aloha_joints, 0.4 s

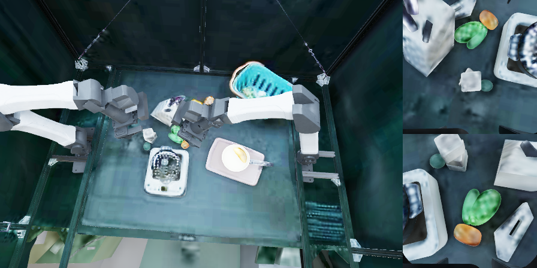R joints -4 115 88 -34 -1 11, 45 -3 64, 4 49 -87, 96 -27 -11, 62. L joints 8 69 59 -61 1 1, 49 251 135, 7 -33 -94, -98 -20 0, 74. Camera -307 -27 945, 39 0 -92, 4 -100 2
[0.144, 1.196, 1.029, -1.066, 0.011, 0.026, 1.00, -0.068, 2.006, 1.539, -0.595, -0.019, 0.189, 0.84]

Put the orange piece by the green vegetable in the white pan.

[0.144, 1.196, 1.030, -1.066, 0.011, 0.026, 1.00, -0.068, 2.066, 1.567, -0.551, -0.026, 0.183, 0.85]
